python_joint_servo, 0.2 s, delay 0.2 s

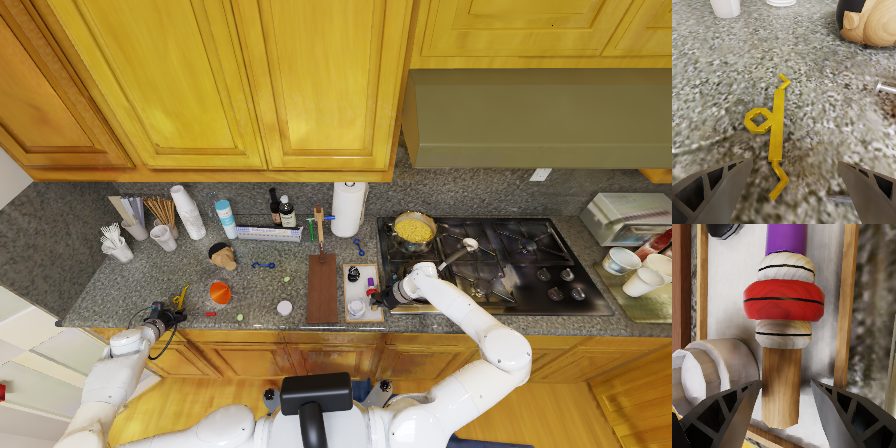R joints 28 -26 -43 -94 144 53 -11, 448 -215 27, 15 49 -86, -1 -87 -50, 35. L joints 43 12 -20 -89 -92 18 -11, 472 568 45, 75 -1 -66, 0 -100 2, 58. Camera -87 -37 1111, 67 -4 -74, -6 -100 -1
right.servo_j([0.489, -0.460, -0.759, -1.635, 2.519, 0.920, -0.186])
right.gripper.move(0.035)
left.servo_j([0.744, 0.206, -0.347, -1.555, -1.597, 0.321, -0.197])
left.gripper.move(0.058)

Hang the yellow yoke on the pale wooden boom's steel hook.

right.servo_j([0.493, -0.467, -0.760, -1.628, 2.525, 0.923, -0.187])
right.gripper.move(0.036)
left.servo_j([0.746, 0.182, -0.366, -1.502, -1.570, 0.353, -0.204])
left.gripper.move(0.060)
